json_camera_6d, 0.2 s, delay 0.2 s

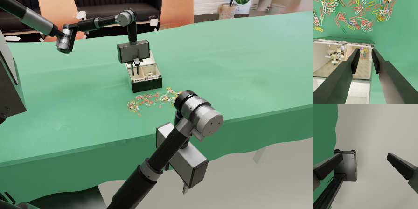R 56 220 612, -2 77 64, 56 54 -63, 82. L -114 -170 1093, 0 78 63, -91 26 -33, 21. Camera 680, 1 -78 -63
{"right": {"position": [0.056, 0.220, 0.612], "rotation": [0.831, -0.341, 0.439, 0.556, 0.538, -0.634], "gripper": 0.082}, "left": {"position": [-0.114, -0.170, 1.093], "rotation": [0.421, 0.566, -0.709, -0.907, 0.265, -0.327], "gripper": 0.021}}

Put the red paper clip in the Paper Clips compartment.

{"right": {"position": [0.056, 0.220, 0.612], "rotation": [0.832, -0.341, 0.438, 0.555, 0.538, -0.635], "gripper": 0.082}, "left": {"position": [-0.102, -0.074, 1.030], "rotation": [0.548, 0.523, -0.653, -0.837, 0.347, -0.424], "gripper": 0.022}}
